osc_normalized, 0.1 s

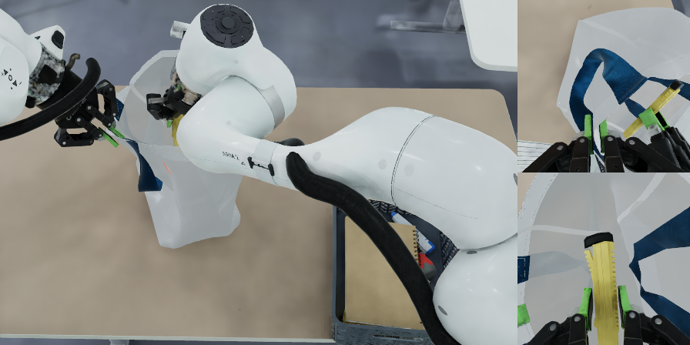R 580 120 219, 32 31 -90, 19 -95 -26, 28. L 535 230 228, 9 -43 -90, 66 -65 38, 7. Camera -97 -26 1045, 56 0 -83, 0 -100 0

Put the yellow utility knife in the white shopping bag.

[-0.026, -0.076, 0.116, 0.000, 0.001, 0.017, -0.74, 0.000, 0.000, 0.000, 0.000, 0.000, 0.000, 1.00]
